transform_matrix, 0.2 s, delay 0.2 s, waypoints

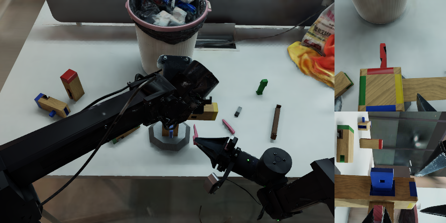R 328 -63 133, 44 90 0, 1 -1 100, 7. L 403 16 213, 71 5 -71, 6 -100 -1, 71. Camera -2 12 716, 58 2 -81, 6 -100 2
right matrix: -0.896 0.015 0.443 0.328 0.443 -0.009 0.896 -0.063 0.017 1.000 0.002 0.133; gripper: 0.007
left matrix: 0.705 0.063 0.706 0.403 0.040 -0.998 0.049 0.016 0.708 -0.007 -0.706 0.213; gripper: 0.071

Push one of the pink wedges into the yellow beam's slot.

right matrix: -0.893 -0.001 0.449 0.338 0.449 -0.031 0.893 -0.062 0.013 1.000 0.028 0.129; gripper: 0.000
left matrix: 0.708 0.065 0.703 0.412 0.048 -0.998 0.044 0.015 0.704 0.003 -0.710 0.197; gripper: 0.072
